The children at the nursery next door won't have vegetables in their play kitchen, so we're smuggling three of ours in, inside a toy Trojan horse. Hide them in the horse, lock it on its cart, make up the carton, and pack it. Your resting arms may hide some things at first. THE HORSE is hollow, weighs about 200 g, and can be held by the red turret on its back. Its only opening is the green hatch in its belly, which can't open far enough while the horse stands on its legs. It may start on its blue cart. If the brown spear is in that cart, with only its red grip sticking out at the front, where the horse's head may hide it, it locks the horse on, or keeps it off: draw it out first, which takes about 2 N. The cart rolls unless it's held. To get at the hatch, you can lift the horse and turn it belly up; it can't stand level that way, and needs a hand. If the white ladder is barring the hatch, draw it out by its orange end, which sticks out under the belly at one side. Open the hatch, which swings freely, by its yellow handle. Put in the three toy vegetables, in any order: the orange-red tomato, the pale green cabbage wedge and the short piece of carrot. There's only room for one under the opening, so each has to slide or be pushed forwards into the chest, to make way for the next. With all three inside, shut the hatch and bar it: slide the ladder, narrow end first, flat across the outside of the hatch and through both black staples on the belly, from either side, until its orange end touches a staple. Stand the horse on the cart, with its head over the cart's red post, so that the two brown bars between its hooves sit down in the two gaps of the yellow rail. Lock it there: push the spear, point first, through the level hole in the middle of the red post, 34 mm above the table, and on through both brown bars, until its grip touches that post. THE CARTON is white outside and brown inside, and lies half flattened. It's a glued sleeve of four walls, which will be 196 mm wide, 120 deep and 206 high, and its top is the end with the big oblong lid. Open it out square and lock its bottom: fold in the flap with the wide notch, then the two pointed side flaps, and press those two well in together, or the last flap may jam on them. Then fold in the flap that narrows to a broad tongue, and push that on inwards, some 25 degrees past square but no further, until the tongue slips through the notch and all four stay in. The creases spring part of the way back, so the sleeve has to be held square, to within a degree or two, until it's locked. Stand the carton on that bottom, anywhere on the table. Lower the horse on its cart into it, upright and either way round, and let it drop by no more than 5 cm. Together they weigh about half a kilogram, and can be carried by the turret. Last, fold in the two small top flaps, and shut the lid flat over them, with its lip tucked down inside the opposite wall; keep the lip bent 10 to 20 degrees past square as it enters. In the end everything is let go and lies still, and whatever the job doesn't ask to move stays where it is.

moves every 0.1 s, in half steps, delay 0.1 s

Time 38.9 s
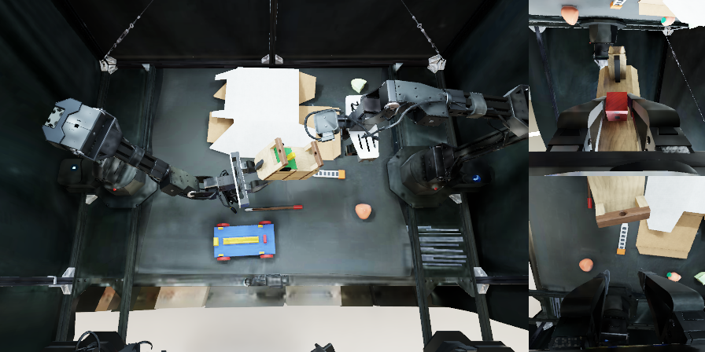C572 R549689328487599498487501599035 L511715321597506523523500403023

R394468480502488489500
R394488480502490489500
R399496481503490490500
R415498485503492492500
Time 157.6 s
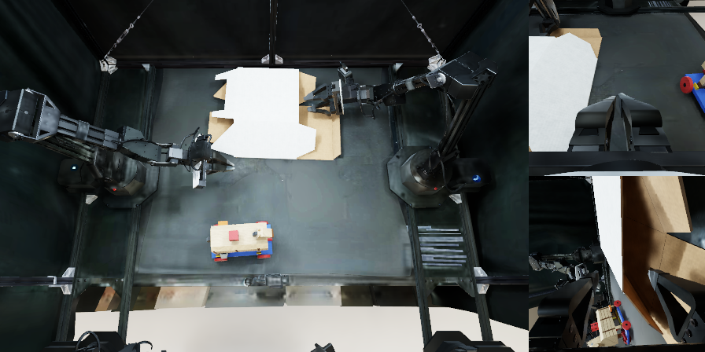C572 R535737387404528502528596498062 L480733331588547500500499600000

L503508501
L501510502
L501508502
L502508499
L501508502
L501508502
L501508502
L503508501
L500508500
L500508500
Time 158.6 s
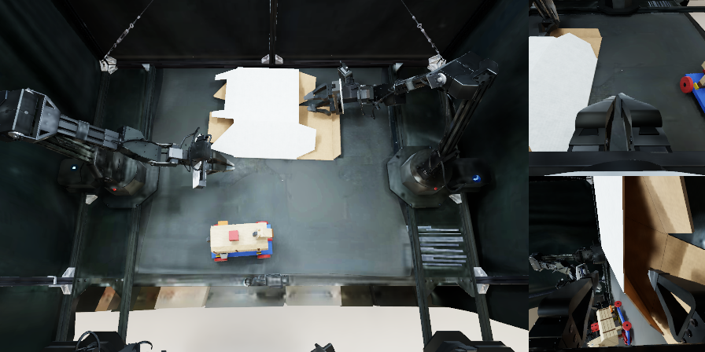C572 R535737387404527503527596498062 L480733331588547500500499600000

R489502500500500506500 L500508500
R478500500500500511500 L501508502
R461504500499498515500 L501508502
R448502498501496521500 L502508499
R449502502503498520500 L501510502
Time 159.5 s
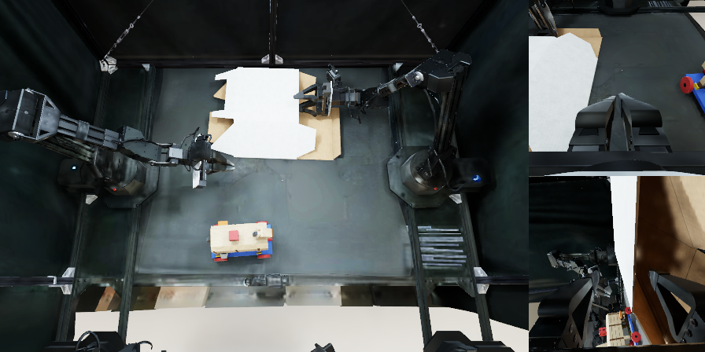C572 R525737388401510503510599498062 L480733331588547500500499600000

R482502498502498506500 L501508502
R489502498 L500510500
R491502499 L501508502
R493502498503498501460 L500508500
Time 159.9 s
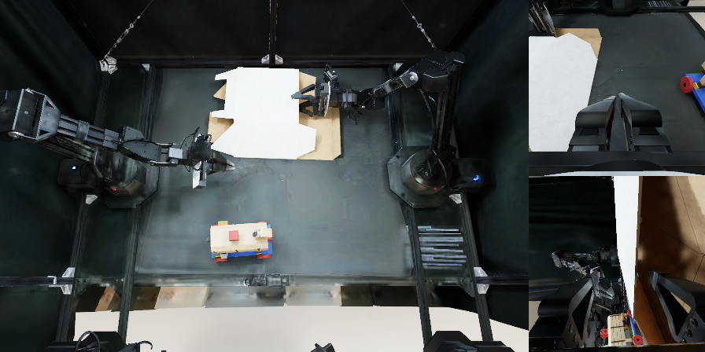C572 R523737388400508503508600498062 L480733331588547500500499600000

R494504496503498501460 L501508502
R494502496503498501460 L501508502
R494504496502498499470 L500508500
R492502497502498499483 L500508500
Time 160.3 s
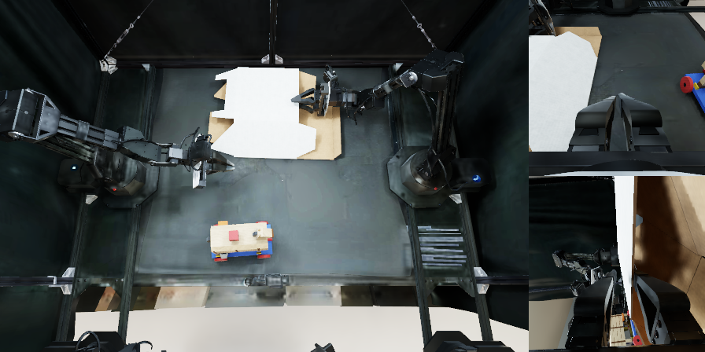C572 R523737388400507503507600498003 L480733331588547500500499600000

R494502496 L501508502
R494502496 L501508502
R494502496 L500508500
R494504496 L503508501
R494502496 L500508500
R494486496514498503498 L500508500
R495470498524496506498 L500508500
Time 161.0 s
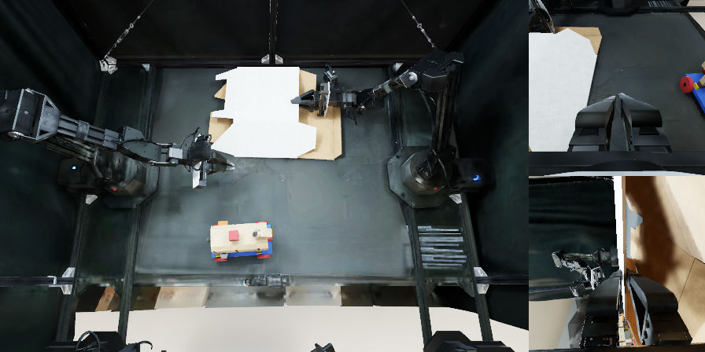C572 R523736388400507504507600500003 L480733331588547500500499600000

R497448497538496511498 L503508501
R499432498545496513498 L501508502
R501432497551496511498 L501508502
R503434497552498508498 L501510502
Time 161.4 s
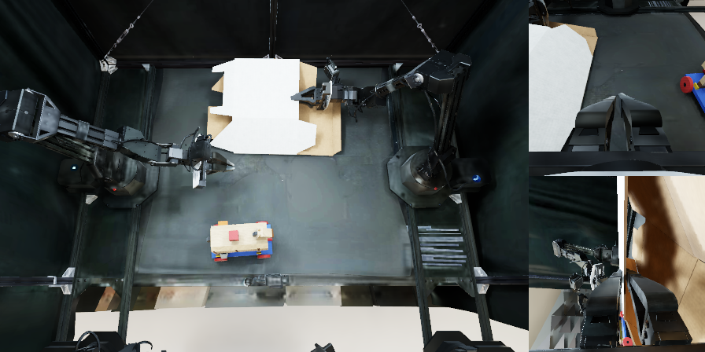C572 R523725387400500502501596527003 L480733331588547500500499600000

R506444498553498504498 L501508502
R505450496553498499498 L501508502
R508452499553500499498 L500508500
R506452500553500499498 L500510500
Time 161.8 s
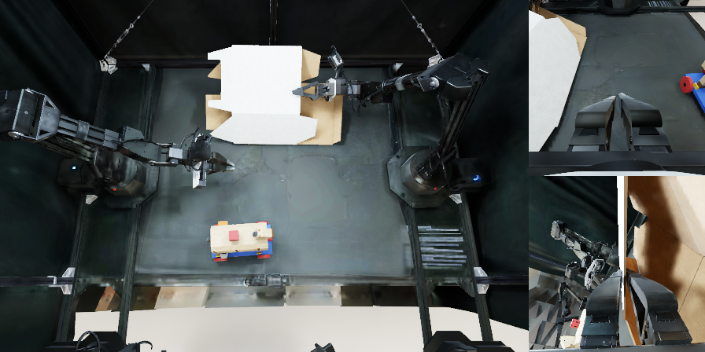C572 R523717386400499501500585553003 L480733331588547500500499600000

R508458503551500500498 L503508501
R507462506551500500498 L501508502
R509474514551500500498 L501508502
R509480518551498500498 L501508502
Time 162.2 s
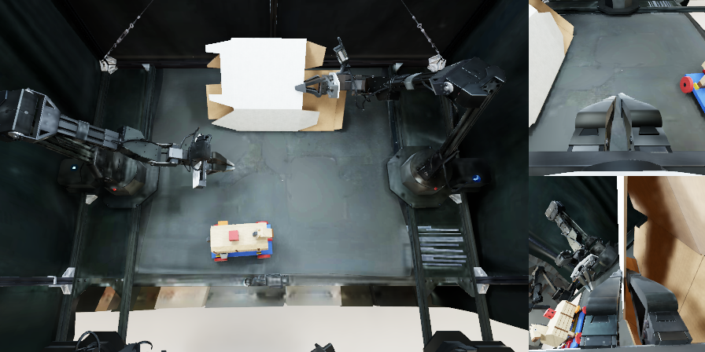C572 R525712386400500500500564577003 L480733331588547500500499600000

R509482524551498500498 L500508500
R508478527552498502498 L501508502
R507486519553500504498 L502508499
R506492511551498504498 L501508502
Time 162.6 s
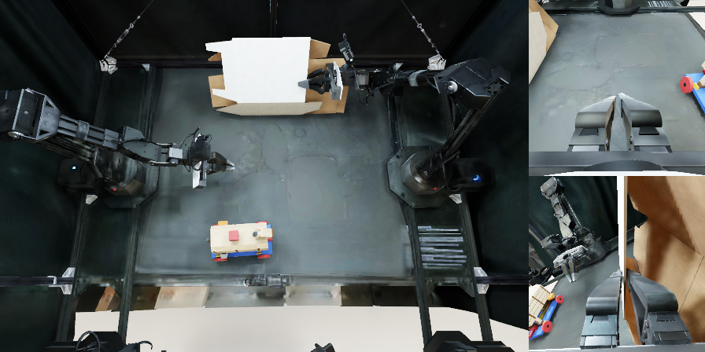C572 R527710389400501499499533594003 L480733331588547500500499600000

R504504494550498502498 L500508500
R504514483548498503498 L501508502
R506530472537500503498 L501508502
R504540464527500503498 L503508501
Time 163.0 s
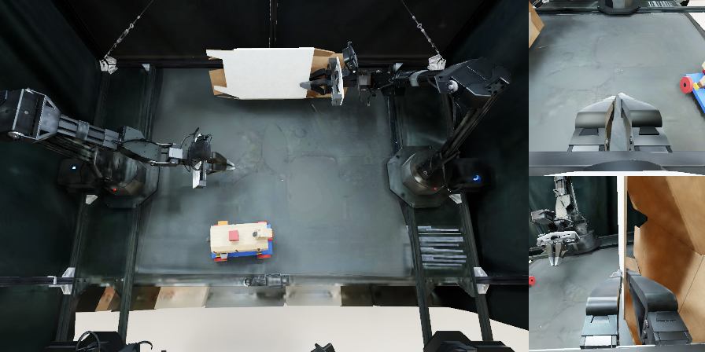C572 R529712387400500499499506600003 L480733331588547500500499600000

R499546458511500500498 L500508500
R496546456 L503508501
R498552460 L501508502
R498556462493500498498 L500508500
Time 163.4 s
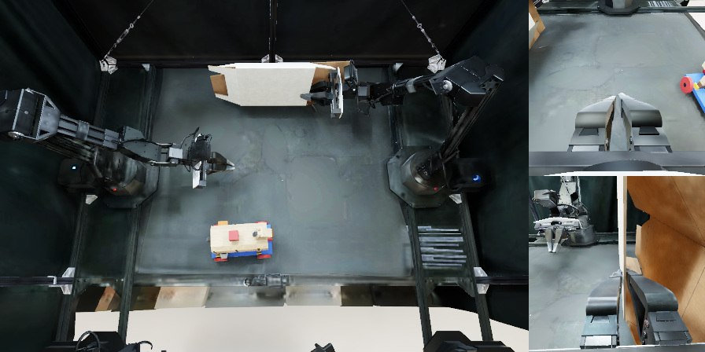C572 R529719380400499499499499600003 L480733331588547500500499600000

R500560466492500497498 L501508502
R501562470492500497498 L501510502
R501564474492500497498 L501508502
R500564478490500497498 L500510500
